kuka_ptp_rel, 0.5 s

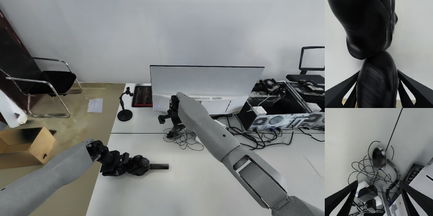R joints -44 -8 43 60 60 -14 86, 711 -20 138, 12 0 -99, 95 30 12, 89. L joints 22 57 -49 -93 -6 22 62, 483 294 47, 0 -30 -95, -100 -4 1, 69. Torso joints -232. Base. Camera 159 60 811, 72 0 -70, 1 -100 1

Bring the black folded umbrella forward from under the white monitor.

R: PTP_REL {A1 -0.13, A2 0.38, A3 0.21, A4 -0.83, A5 0.00, A6 0.70, A7 -1.22}
L: PTP_REL {A1 0.00, A2 0.00, A3 0.00, A4 0.00, A5 0.00, A6 0.00, A7 0.05}
L: GRIP(87.9)
